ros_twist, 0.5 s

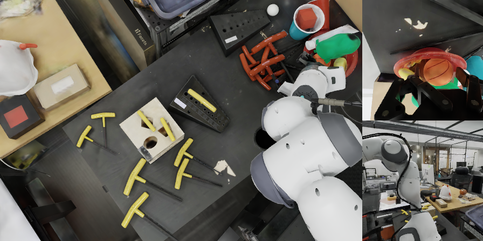R 377 -484 68, 3 -64 -77, 100 6 0, 76. Camera 474 108 1387, 8 -11 -99, -74 -67 1

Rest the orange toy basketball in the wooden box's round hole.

twist: {linear: {x: 0.000, y: 0.000, z: 0.001}, angular: {x: 0.00, y: 0.00, z: 0.00}}
gripper: {position: 0.075}
